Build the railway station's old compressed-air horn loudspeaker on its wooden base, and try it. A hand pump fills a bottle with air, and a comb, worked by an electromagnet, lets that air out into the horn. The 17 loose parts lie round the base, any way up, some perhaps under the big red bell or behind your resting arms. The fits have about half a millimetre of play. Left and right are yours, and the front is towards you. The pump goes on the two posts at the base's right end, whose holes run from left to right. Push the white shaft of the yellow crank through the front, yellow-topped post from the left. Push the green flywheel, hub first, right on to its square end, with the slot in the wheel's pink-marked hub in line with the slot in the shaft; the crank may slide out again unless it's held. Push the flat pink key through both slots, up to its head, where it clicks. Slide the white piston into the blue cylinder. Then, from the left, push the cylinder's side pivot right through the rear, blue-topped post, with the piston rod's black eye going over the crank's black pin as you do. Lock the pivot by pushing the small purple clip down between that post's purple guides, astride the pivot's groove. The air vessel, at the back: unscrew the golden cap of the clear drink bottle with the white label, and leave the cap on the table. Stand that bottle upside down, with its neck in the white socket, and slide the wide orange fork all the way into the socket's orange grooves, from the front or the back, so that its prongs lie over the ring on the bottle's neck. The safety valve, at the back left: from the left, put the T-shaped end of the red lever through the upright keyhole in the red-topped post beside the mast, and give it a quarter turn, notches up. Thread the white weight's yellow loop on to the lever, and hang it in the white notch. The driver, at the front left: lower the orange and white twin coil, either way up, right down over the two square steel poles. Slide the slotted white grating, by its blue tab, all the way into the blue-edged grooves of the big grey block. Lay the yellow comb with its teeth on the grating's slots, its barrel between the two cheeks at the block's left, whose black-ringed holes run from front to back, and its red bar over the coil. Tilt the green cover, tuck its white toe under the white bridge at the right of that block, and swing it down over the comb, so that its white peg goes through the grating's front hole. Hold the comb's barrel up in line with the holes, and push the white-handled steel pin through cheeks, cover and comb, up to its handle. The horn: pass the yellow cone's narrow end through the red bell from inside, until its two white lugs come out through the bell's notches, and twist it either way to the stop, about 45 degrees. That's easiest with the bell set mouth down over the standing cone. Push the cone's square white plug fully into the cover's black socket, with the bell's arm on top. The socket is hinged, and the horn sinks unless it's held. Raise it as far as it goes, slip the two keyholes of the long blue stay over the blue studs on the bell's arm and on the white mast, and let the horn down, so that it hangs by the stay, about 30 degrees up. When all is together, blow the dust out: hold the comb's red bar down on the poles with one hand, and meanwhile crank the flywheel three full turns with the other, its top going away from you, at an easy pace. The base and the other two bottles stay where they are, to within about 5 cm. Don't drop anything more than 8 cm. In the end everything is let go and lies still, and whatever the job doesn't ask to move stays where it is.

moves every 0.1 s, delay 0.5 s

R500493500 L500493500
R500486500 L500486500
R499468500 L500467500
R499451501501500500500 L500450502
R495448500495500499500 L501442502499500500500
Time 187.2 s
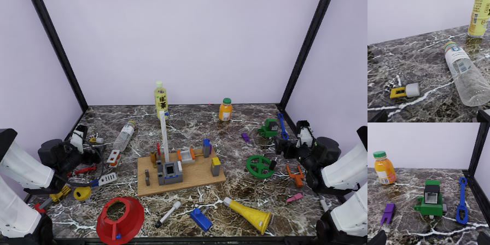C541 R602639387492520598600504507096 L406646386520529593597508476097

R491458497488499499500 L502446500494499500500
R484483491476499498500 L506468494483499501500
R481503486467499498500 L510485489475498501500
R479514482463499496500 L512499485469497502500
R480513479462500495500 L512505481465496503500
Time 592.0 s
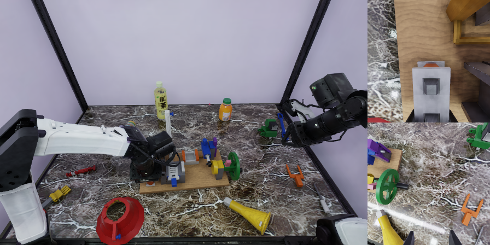C541 R581611353479588542596510527036 L467656348496597524599501510032

L500503500
L500503500
L500504500
L500503500500500500514
L500504500500500500509
L500503500500500500507
L498501498
L497500498
L496500497
L496500497
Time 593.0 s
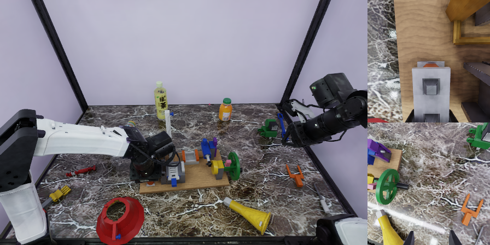C541 R581611353479588542596510527036 L467657349497597524599500510037

L496500497
L496500498
L498497497
L499494496
L501486495
L503477494
L505471494
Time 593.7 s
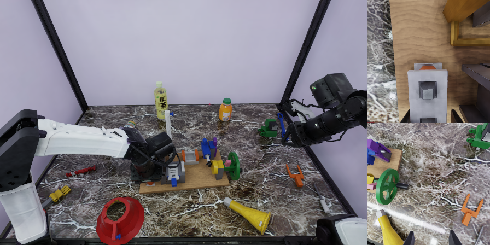C541 R581611353479588542596510527036 L468657349498597524599499510041

L506468495502500498500
L506473495502500497500
L505478497503500497500
L505483499503500497500
L505485499503500496500
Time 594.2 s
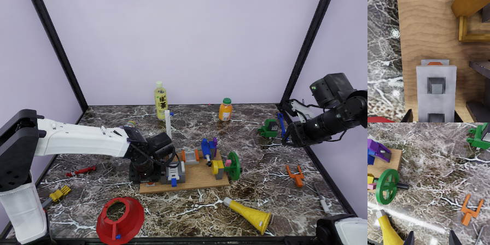C541 R581611353479588542596510527036 L466656348495597522599503510041

L506485500503500496500
L506485500503500496500
L506486500503500496500
L505490501502499497500
L503495502
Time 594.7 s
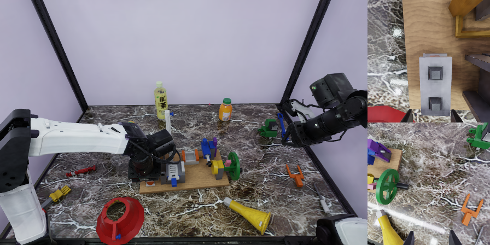C541 R581611353479588542596510527036 L466653346494597522599504510041

hold
L499502501
L499503501
L499503501
L499503501
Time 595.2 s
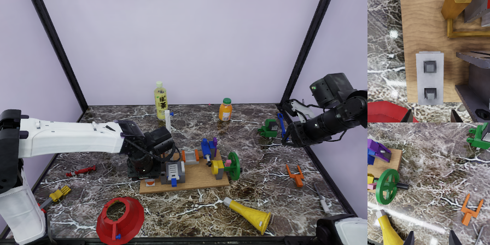C541 R581611353479588542596510527036 L468649346498597524600500510041

L499503500
L499503500
L499503500
L499503500
L499502500
L493499500500503502490
L486495501499506502490
L474489503498512502493
L462482505497517502500
L462480504497517502500
L461481502497521501500
L460487499495524502500
